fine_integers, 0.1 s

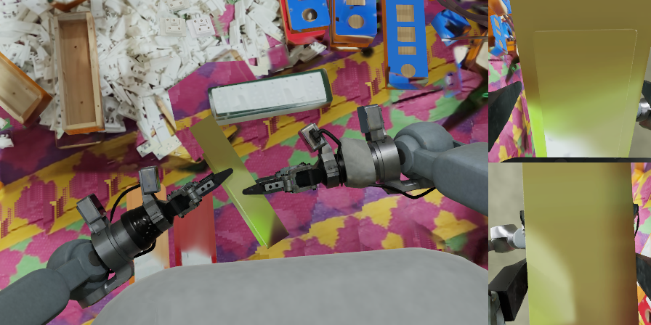R 270 -2 241, -14 99 -3, 25 1 -97, 81. L 304 19 249, 46 -88 11, -25 -1 97, 99. Camera 96 16 1201, 22 -2 -97, -9 -100 0
26978,-155,24075,-15707,-3087,-890,8082,30440,1851,24905,14776,1889,5782,9880

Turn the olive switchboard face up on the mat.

26992,-143,24099,-15711,-3105,-889,3953,30311,1693,24924,14780,1870,5743,10140
